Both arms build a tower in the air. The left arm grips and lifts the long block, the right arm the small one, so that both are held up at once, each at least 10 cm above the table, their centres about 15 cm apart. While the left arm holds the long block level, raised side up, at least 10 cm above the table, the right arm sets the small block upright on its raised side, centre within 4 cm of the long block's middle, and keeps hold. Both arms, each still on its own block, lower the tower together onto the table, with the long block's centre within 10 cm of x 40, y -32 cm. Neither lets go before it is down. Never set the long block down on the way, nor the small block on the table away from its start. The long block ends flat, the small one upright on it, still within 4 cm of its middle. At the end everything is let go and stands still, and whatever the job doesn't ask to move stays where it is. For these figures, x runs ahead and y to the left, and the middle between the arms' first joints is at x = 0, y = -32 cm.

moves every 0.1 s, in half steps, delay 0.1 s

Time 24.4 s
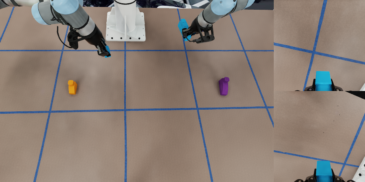C567 R470660371534594508477500597031 L581668412490593535403500474032

R494492493 L459498468502478501490
R494492493502504501490 L459498468502478501490
R494492493 L459498468502478501490
R494492493502504501490 L459498468500478500490
R495490491 L459498468500478500490
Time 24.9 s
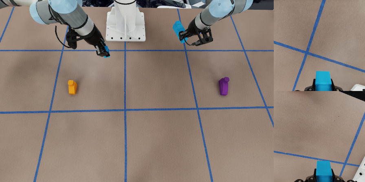C567 R469659369534594507479500598031 L575667408486593534407500463032

R495490491500504500490 L459498468500476500490
R497490492 L459498468500476500490
R497490492 L459498468500476500490
R497490492500504500490 L459498468500478500490
R495490491 L459498468500478500490
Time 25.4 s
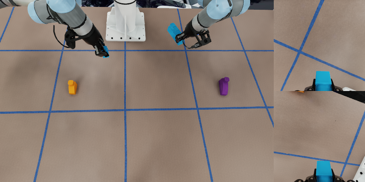C567 R468657368534594507481500598031 L568667403482593532413500451032

R495490491 L459498468500478500490
R495490491500504500490 L459498468500478500490
R495492491 L459498468500478500490
R495492491 L459496468500478500490
R495492491500504500490 L459496468500478500490
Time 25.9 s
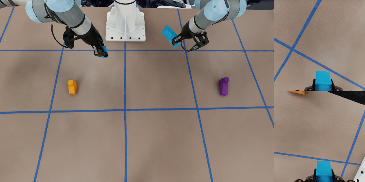C567 R468656367534594506482500598031 L562667399478593530419500442032

R495492491 L460498466500476500490
R494492493500504500490 L460498466500476500490
R494492493 L460498466500476500490
R494492493500504500490 L460498466500478500490
R495492491 L460498466500478500490
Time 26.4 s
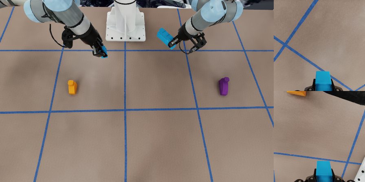C567 R467655366534594506484500599031 L556666394475593528426500432032

R495492491500504500490 L460498466500478500490
R493494491 L460498466499478502490
R493492491500504500490 L460498466499478502490
R493494491 L460498466499476502490
R493494491500504500490 L460498466500476500490
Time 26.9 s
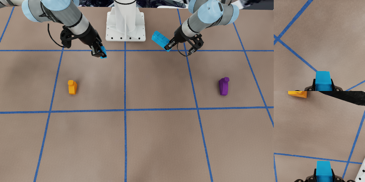C567 R467654364534594505485500599031 L550666390472593525434500425032

R495494491 L459498468500476500490
R495494491500504500490 L459498468500478500490
R492492493 L459498468500478500490
R492492493500504500490 L460498466500478500490
R493492491 L460498466500478500490
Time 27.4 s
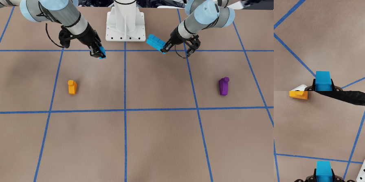C567 R466652363535594504487500599031 L544666385469593521444500417032

R493494491502504501490 L460498466500478500490
R493494491 L460498466500478500490
R493494491502504501490 L460498466500478500490
R495494491 L459498468499476502490
R495494491500504500490 L459498468499476502490
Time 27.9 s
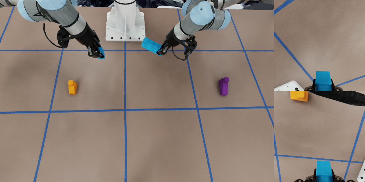C567 R465651362534594504488500599031 L538666381467593518454500411032

R495492491 L459498468499476502490
R495492491500504500490 L459498468500478500490
R495492491 L458498470500478500490
R495494491500504500490 L458498470502478501490
R493494491 L458500470502478501490
